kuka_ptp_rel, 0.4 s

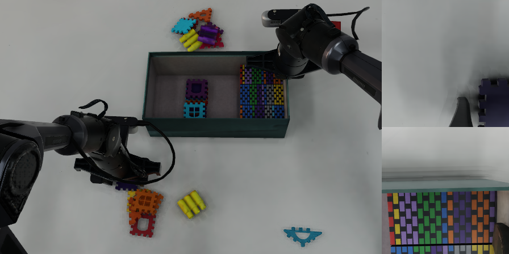R joints 30 130 -101 -13 54 38, 448 -91 77, 24 -1 -97, -1 -100 0, 2. L joints -16 108 -39 -1 27 -13, 238 237 14, -4 0 -100, -4 -100 0, 60. Camera -12 24 856, 40 9 -91, 3 -100 -8

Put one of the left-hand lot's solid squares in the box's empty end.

R: GRIP(0.0)
L: PTP_REL {A1 0.06, A2 -0.01, A3 -0.08, A4 0.48, A5 -0.10, A6 -0.12}
L: GRIP(58.4)
